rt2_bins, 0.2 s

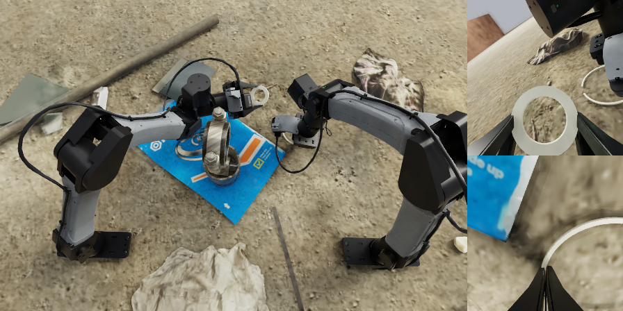R 320 -191 19, -9 8 -99, 98 -15 -10, 3. L 426 -53 118, 31 -94 -15, -85 -20 -48, 55. Camera 54 -4 717, 30 2 -95, 2 -100 -2

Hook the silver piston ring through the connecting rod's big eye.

0 129 132 140 149 136 145 255 128 128 128 128 128 128 218
